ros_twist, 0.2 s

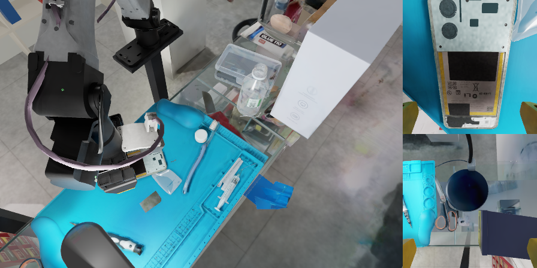R 276 -355 313, 50 0 -86, -1 -100 0, 94. L 240 6 47, 1 3 -100, 87 -49 -1, 89. Camera 493 -36 560, -29 35 -89, 76 65 1

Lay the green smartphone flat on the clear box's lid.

right_twist: {linear: {x: 0.000, y: 0.000, z: 0.000}, angular: {x: 0.00, y: 0.00, z: 0.00}}
right_gripper: {position: 0.094}
left_twist: {linear: {x: -0.002, y: 0.004, z: -0.002}, angular: {x: 0.00, y: 0.00, z: 0.00}}
left_gripper: {position: 0.089}
